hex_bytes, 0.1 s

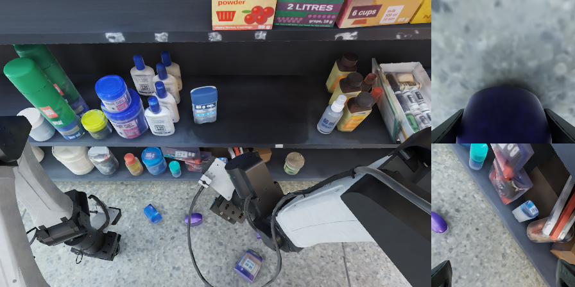R 32 577 247, -32 75 58, 56 -34 75, 79. L -306 795 148, 2 100 1, 99 -2 -17, 57. Camera 554, 0 85 53, 100 0 0

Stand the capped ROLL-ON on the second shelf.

7C57C67F98377DB7A030C80281777A7E68057FAD6B
